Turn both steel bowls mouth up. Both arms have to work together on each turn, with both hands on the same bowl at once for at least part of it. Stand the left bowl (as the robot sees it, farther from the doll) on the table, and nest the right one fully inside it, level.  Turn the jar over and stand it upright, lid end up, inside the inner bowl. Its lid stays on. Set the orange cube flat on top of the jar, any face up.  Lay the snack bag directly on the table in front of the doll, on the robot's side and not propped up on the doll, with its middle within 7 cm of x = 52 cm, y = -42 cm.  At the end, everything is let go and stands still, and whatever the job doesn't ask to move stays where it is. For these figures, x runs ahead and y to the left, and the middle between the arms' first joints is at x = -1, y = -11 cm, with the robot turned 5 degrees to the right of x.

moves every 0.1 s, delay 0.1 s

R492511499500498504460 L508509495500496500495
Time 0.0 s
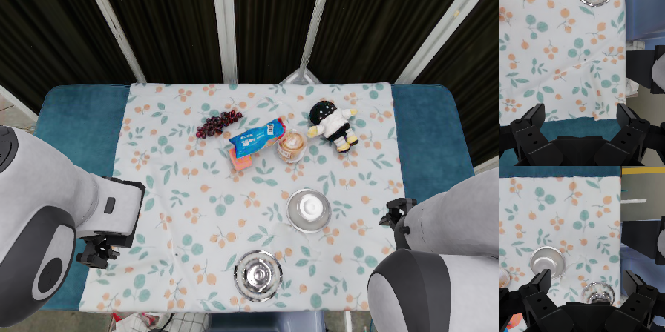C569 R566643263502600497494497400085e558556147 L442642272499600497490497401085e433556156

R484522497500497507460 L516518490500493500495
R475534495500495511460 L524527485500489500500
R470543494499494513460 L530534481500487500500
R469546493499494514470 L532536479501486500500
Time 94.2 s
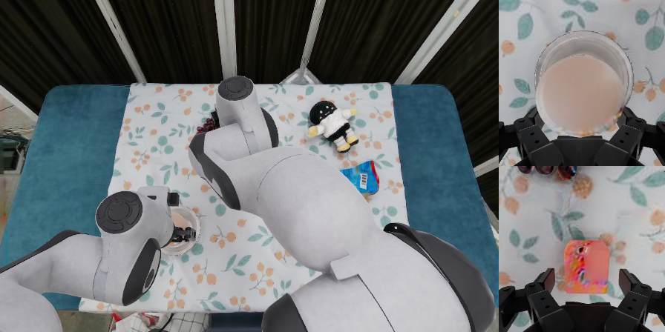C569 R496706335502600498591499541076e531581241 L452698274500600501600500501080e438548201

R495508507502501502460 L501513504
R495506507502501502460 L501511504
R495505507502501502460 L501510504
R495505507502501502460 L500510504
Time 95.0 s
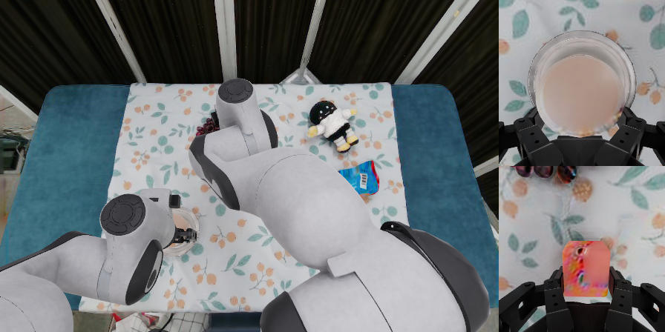C569 R496707336501600500591499541047e531582242 L452701275500600501600500501082e439549205

R498450500 L501504502
R499442495 L501503500
R501454493 L500503499
R496458484498498499490 L500496494
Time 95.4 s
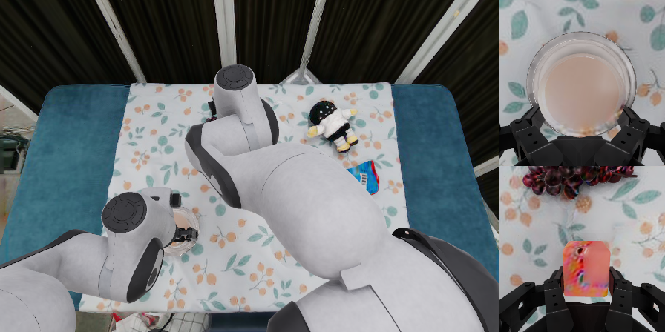C569 R494696338499600502591500540047e532578239 L452702275500600500600500501085e439549206

R492462477498496499490 L500490489
R488461470498495498490 L500484484
R493470472498496498490 L500484484
R490477465498495498490 L498475483
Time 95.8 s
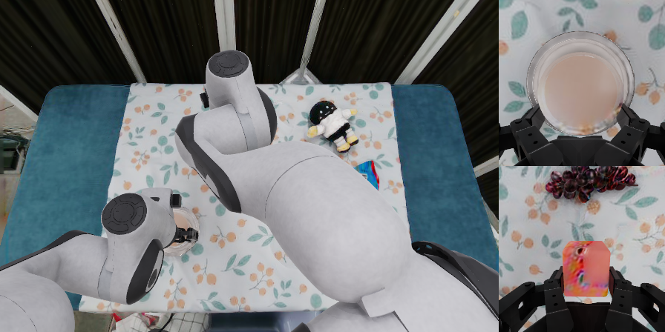C569 R490686336498600501590501543047e534573235 L452700274500600501600500500085e439549204

R487485459499494497490 L496468483498499499500
R483490453499492497490 L495461483
R487492459499494497490 L496467485
R485493459500494498490 L484472486500500493500
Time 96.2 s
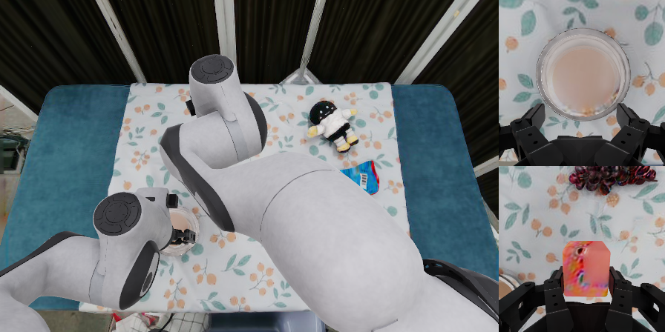C569 R484682327498600500588502548047e533569231 L451694273499600500600501501085e437548195

R485494459500493498490 L471477486499500488500
R483495456501492498490 L460480485498500485500
R488495463501494498490 L467484486498500487500
R487495462501494498490 L469485487499501486500
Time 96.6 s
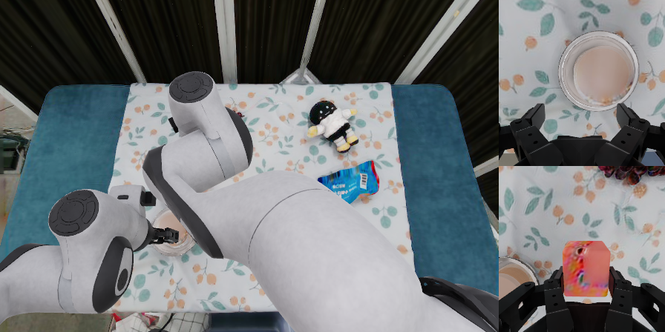C569 R476682317498600498585502553047e533567226 L442687272506600501600494502085e434548185

R486495461502493498490 L471485488499502484500
R483495458502492498490 L468485489499502482500
R487495464502494498490 L475487492500502484500
R486495463501494499490 L475486495500502484500
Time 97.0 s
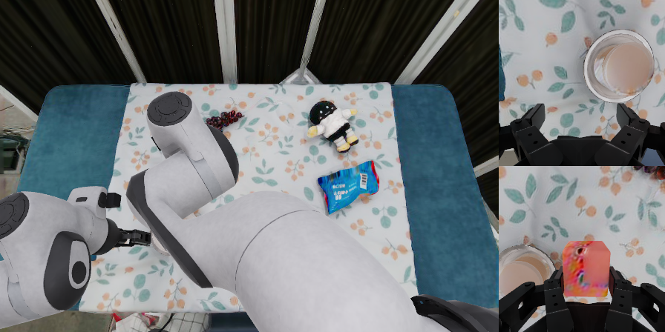C569 R470682309499600499582502558047e532565223 L432685270516599500599484503085e430549180

R485495462501493499490 L476485496500503484500
R483496459502492499490 L472484497500503482500
R488496466502494498490 L480486498500503485500
R489496466502494498490 L484489499500502487500
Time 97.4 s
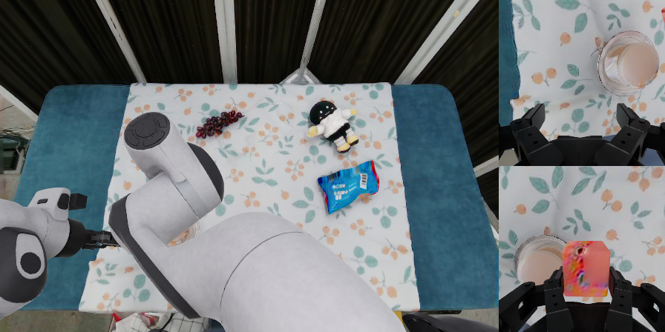C569 R462682298499600498577502564047e531563219 L419681269529596501596471503085e427549178

R491495469502494498490 L491492499499503489500
R492495471502495499490 L495494499499503489500
R493496473502495499490 L497496500499503490500
R496496477502496499490 L498496500499503491500
